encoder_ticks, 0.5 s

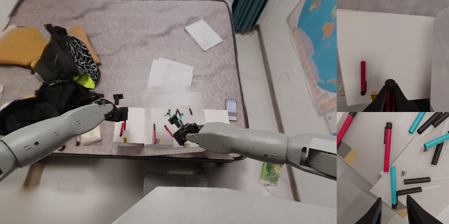R joints -36 -33 93 91 -79 -37 -33, 373 3 216, 18 22 -96, 66 -75 -5, 30. L joints 27 57 -70 -90 103 32 -29, 460 297 250, 19 -17 -97, 2 -98 18, 9. Torso joints -105. Base. Head 0 68. Camera 160 58 1094, 37 1 -93, 2 -100 0
1638,1671,3100,3086,1155,1626,1674,30,2360,2700,1251,1027,3222,2414,1720,9,-105,0,0,2048,2048,2822

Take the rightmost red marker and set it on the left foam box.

1656,1692,3095,3039,1198,1636,1706,30,2357,2652,1247,1099,3190,2428,1684,0,-105,0,0,2048,2048,2822
